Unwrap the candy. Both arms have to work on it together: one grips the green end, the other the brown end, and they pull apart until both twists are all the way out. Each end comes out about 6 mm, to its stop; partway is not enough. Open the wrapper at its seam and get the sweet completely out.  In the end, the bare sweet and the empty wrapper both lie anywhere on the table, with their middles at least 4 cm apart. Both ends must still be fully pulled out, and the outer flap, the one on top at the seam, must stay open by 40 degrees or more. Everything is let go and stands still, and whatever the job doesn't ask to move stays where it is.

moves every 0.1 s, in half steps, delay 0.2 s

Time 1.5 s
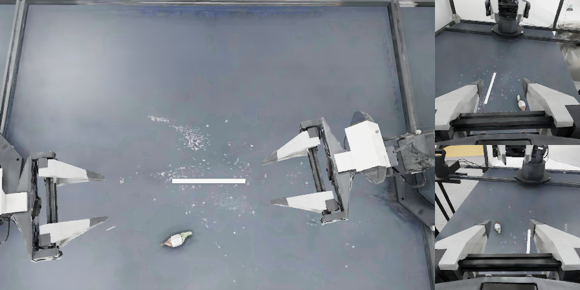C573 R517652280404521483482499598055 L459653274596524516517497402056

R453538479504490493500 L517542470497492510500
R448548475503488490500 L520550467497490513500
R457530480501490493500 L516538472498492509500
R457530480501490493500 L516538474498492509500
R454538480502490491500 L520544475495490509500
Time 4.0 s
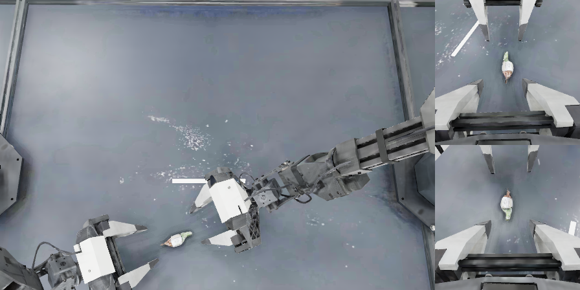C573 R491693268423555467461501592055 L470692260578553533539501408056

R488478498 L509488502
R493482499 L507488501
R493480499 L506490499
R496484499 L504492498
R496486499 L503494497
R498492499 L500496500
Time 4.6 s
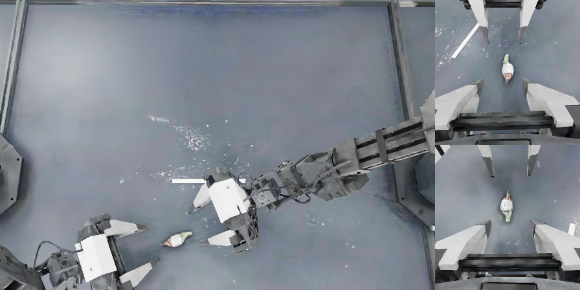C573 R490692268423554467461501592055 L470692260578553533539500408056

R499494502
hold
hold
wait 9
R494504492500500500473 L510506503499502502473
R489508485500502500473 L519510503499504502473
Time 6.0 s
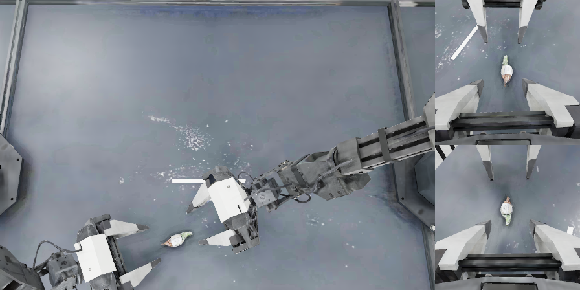C573 R490691268422553467461501592055 L471691260579552533539500408056

R487518484500504500484 L521520507500504500484
R492534488 L518528507
R495540493501504496500 L512530505502504501500
R500538497499504494500 L510526500
R498532496 L506526502502504504500
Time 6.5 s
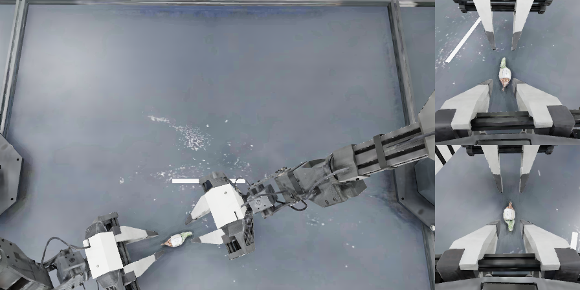C573 R487691265421552468463501593028 L473693260580552530536499407029

R500534497500502497500 L504526501
R500530500 L505522504
R501530498503502497500 L505522504500502500500
R501530498 L503522503
R503528497 L501518506
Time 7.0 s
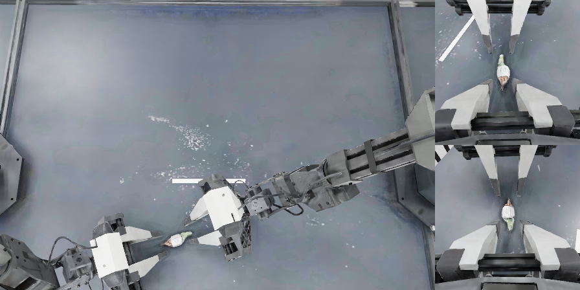C573 R487695265420552470465502594028 L475697260580553529534499406029

R503524500 L499512507
R501518498 L499510507
R503518500 L499510507
R504518498 L499510507
R504520498 L499510507
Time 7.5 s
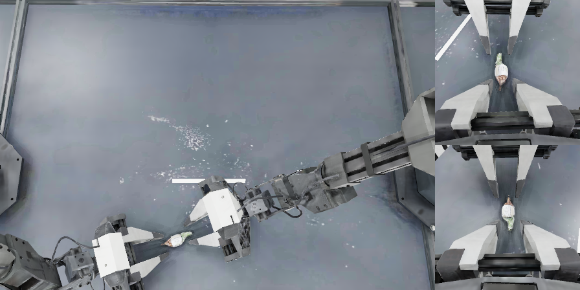C573 R486696265420552470466501594028 L475698260581552527533498406029

R504516498 L499506507
R503508497 L499504502
hold
hold
hold
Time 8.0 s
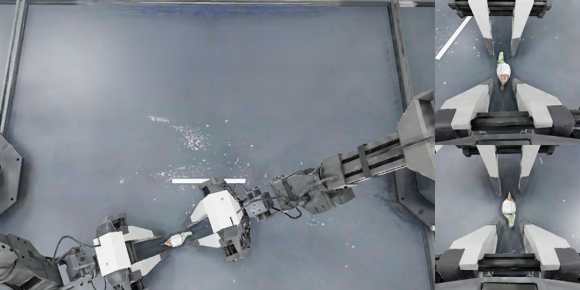C573 R487698265421553470466501594028 L475699261580553528534499406029

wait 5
R497500503 L500498500
R496500505 L499502502
R498502506
R499502504
R502500504498502499472 L497502500502500501472
R499500504500502500472 L500500503500500500472
R499498504500502500485 L499500502500500500485
R500500503500502500495
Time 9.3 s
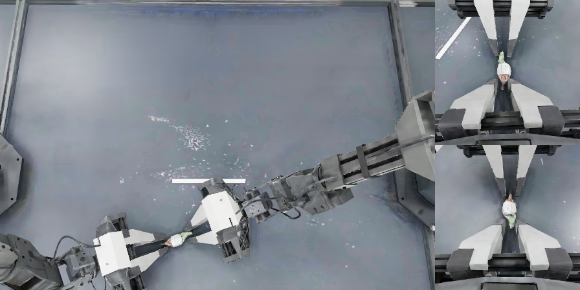C573 R486698264421553470465501594011 L475699261580553528534499406010

R500500503498502499495
R502502501498500499495
R502494501 L501494498
R502488504 L500488500
R502484504 L500484500
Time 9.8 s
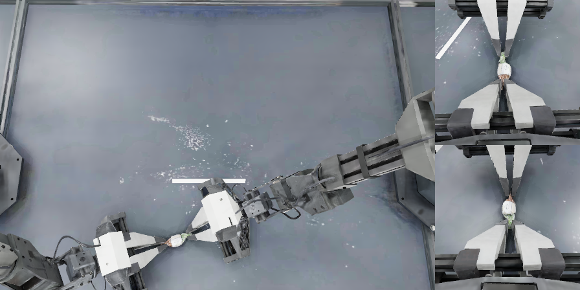C573 R486698264421553470465501594006 L475699261580553528534499406004

R502480504 L498480499
R505482504 L495482496
R506484502 L494484495
R509490505 L491490495
R513492503 L491492495
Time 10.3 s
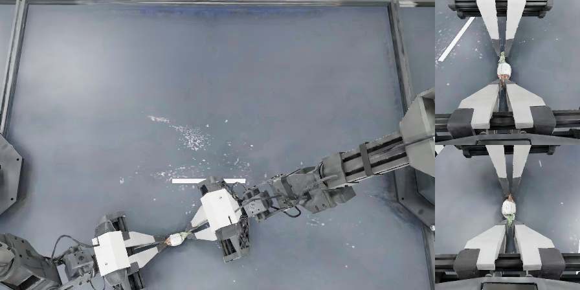C573 R486697265421553470465501594006 L475698261580553529534500406004

R513492503 L491492492
R515494504 L488494493
R516496503 L486496491
R516498503 L488498490
R514498502 L488500490
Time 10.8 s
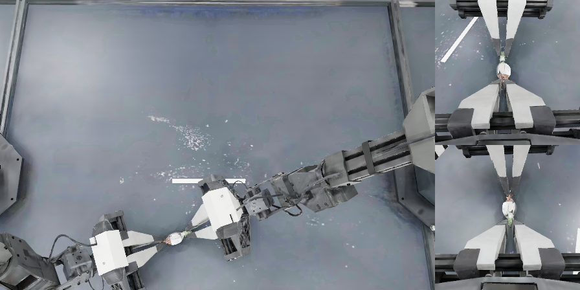C573 R487695265420552470466501594006 L475696261580552529535499406004

R512498502 L489500491
R512496502 L491498492
R510496503 L494498492
R507498501 L495498493
L495500496
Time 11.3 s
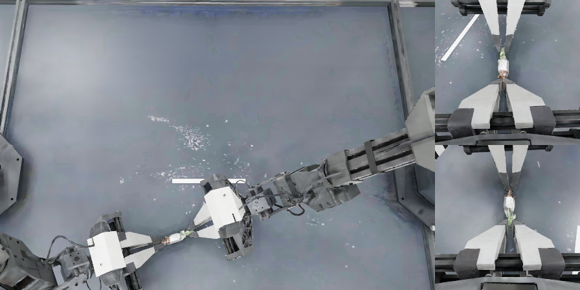C573 R488695266420553470466502594006 L474696261580552529534499406004

R504502501 L497502495
L495502496
L497502495
L495502496
L495502496
L495502496
R504500501 L497504495
R504502501 L495502493
L495502496500502503526
L495502496500502503526
L500500497500500500518
R497496500 L503498503
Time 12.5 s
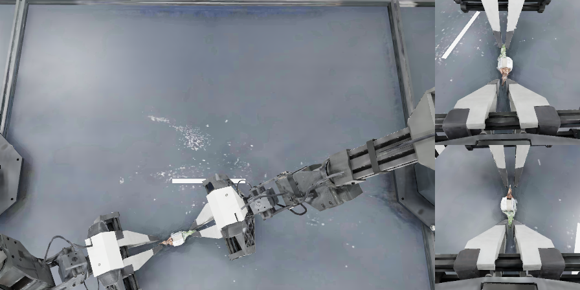C573 R489696266421553470465502594006 L472697260580553529534499406018

R497496500 L505498504
R496496502 L504498501
L503498503
R496500499499500502495 L507492504497500503500
R497506497494500501495 L512488505496500507500
R498512499493500499495 L521488509494502513500
R497516500494500498495 L529488511492500516500
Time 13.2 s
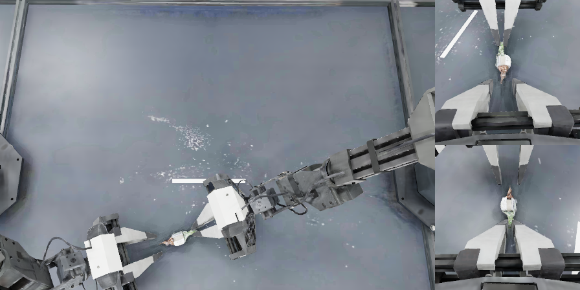C573 R489696266421553470466502594006 L472696260579554528533500406028

R500522500 L534490510490500518500
R500520500 L532492508490500515500
R500518497 L527494505491500511500
R498516499 L523494501492500509500
R500518500 L524494499494500508500
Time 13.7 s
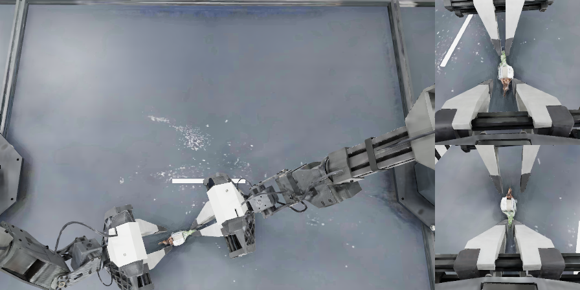C573 R489696266421552468466505594006 L477695263572565525531501405028

R501518498 L523496501494502508500
R498516499 L520494501493500505500
R498510499 L520494501493500505500
R498504499 L521494499493500505500
L518494500495500503500
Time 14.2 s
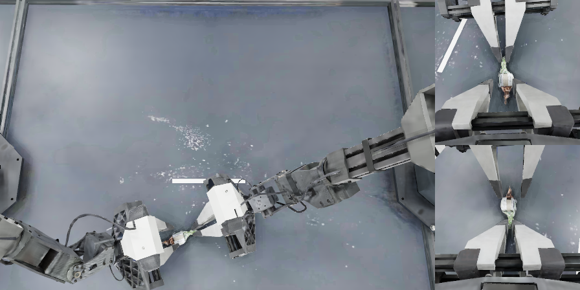C573 R489698266421553468466506594006 L480696264567570523530502405028

L513494500
L511494496
L509492495
L510494498
L511492496
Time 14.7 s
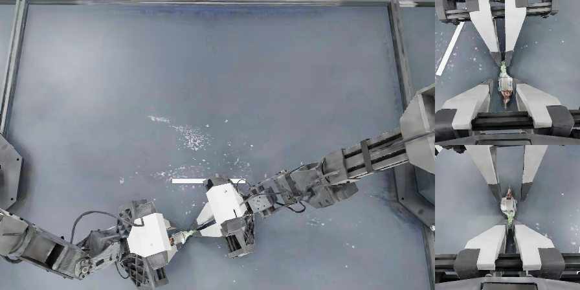C573 R489698266421553468466506594006 L481696264565572522530501405028

L507494498
L504496498
L504496498
hold
hold
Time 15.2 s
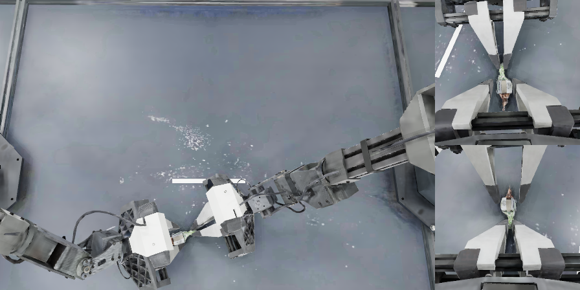C573 R489698266421553468466506594006 L482695264566572521530500405028

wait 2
L500500497500500500472
L501500493500500500472
L499500494500500500486
L499500494
L498502496
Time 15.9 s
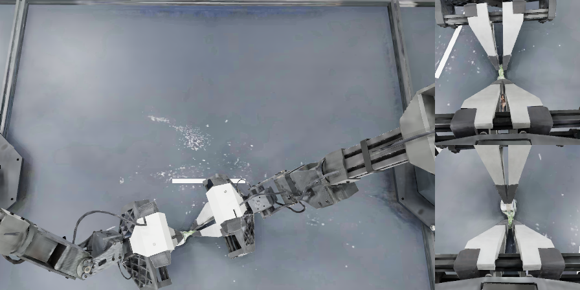C573 R489698266421553468466506594006 L482695263566572521530500405000

L498502496
L498502496
L497504497
L497506495
L498508496
L498512496
L498514499
L497516500
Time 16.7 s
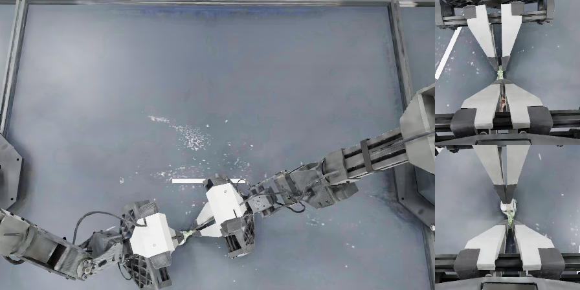C573 R489698266421553468466506594006 L483695263566572521530499405000

L496516499
L497514497
L496512499
L494512498
L496510499
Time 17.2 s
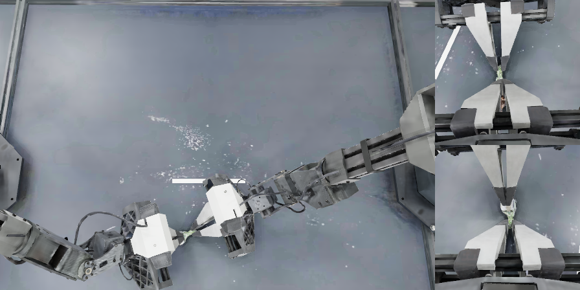C573 R489698266421553468466506594006 L483696263567572521530499405000

L496510499
L496508499
L497506500
L497506500
hold
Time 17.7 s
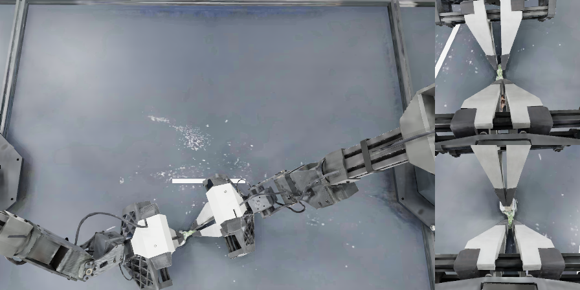C573 R489698266421553468466506594006 L483696263566572521530500405000

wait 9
L497504500500500500521
L497502500500500500521
L497502500500500500516
R502504501
R502504501
R502504501
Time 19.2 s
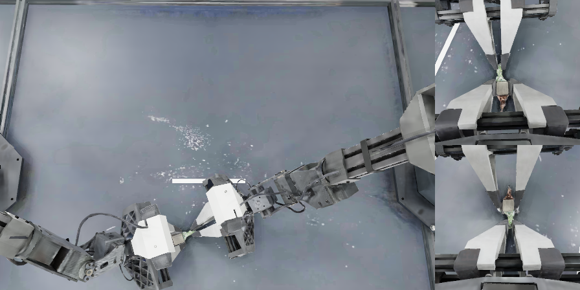C573 R489698266421552468466506594006 L483697263566572521530500405021

R502504501
L497502500
R502500501 L499500502
R500496500 L499502502
R500494500 L500504503
R500494500 L499504502
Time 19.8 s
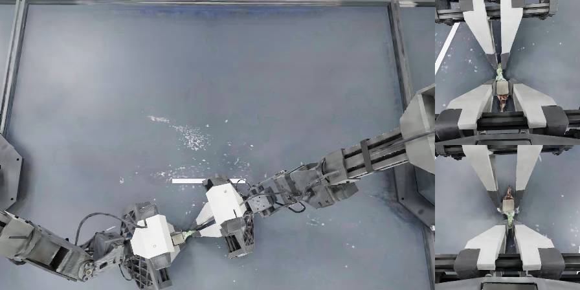C573 R489698266421552468466506594006 L483697263566572521530499405021

R502494501 L499506502
R499494502 L499506502
R499494502 L500504503
R500496500 L499504502
L499504504
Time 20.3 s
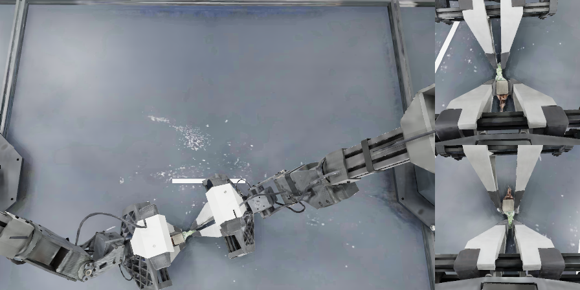C573 R489698266421553468466505594006 L483697263567572520530499405021

R500496500 L500504503
R500496500
hold
R500496500
hold
hold
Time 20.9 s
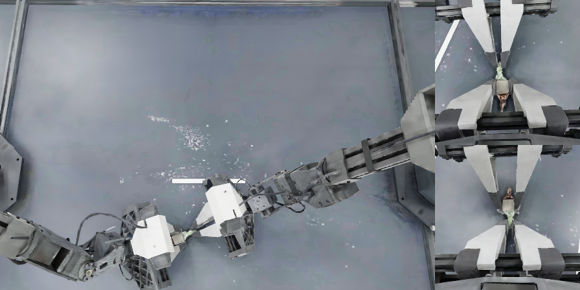C573 R489697266421553468466506594006 L482698263566572521530500405021

hold
R497496500
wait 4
L499498502500498500489
L500498500500500500489
L500498500500500500493
L500498500500500500494
L498500499500500500494
hold
hold
L500494500
L500492500
L501482498
L500474500
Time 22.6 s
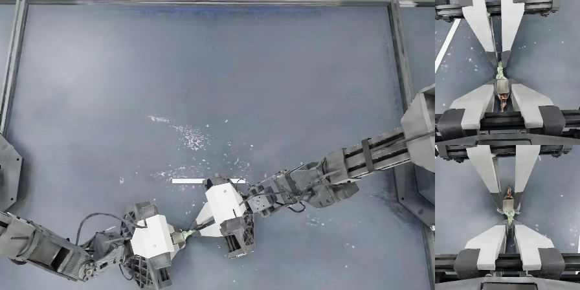C573 R489697266421553468466506594006 L482698263566572521530500405017

L503468500
L504466498
L505474497
L505482497
L507488495
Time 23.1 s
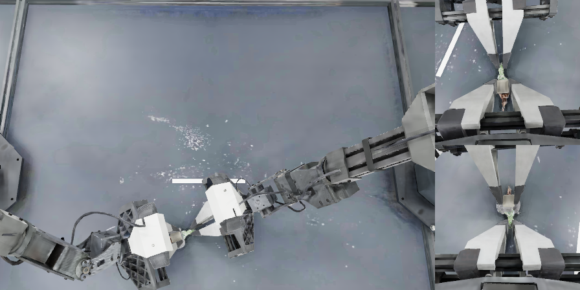C573 R488697266421553468466506594006 L482695264565573522531501405016

L507488498
R503504500 L507488498
L507486495
L505490497
L505492497
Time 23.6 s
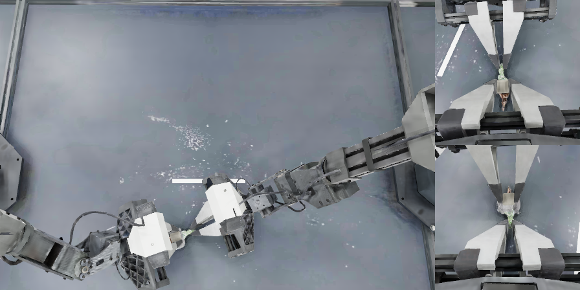C573 R488697266421553468466506594006 L482694264565573521531500405016

L504494498
hold
hold
hold
hold
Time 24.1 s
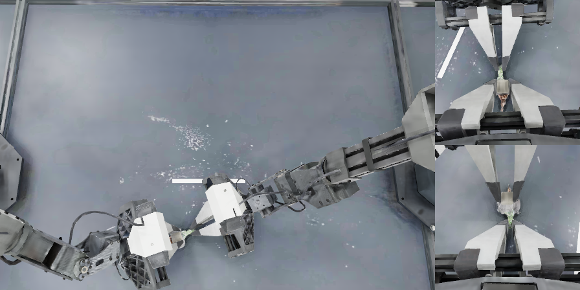C573 R488697266421553468466506594006 L482693263566572521531500405016

L491500514
L481500529500496500490
L471502544500492500490
L464506556500488503490
L473506545500492503490
L476514542500492503490
L474524538502492504490
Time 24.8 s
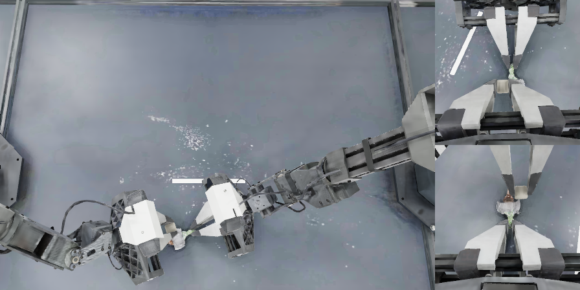C573 R488697266421553468466506594006 L479691268567571522533499406016

L472526537502492504490
L479522529502494504490
L484524523502494504490
L487526518502496504490
L487532515502496504490
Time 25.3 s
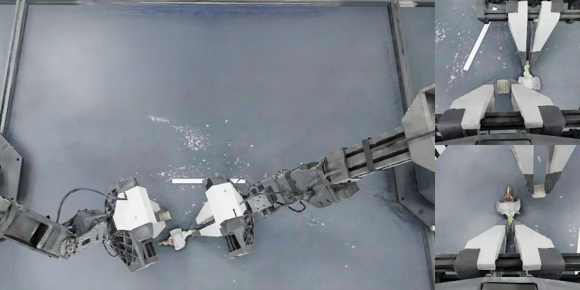C573 R489697266421553468466506594006 L476693273566571525536498407016

L486536517502494507490
L484534516502494507490
L486532514503496505490
L487532513503496505490
L486528514503496505490
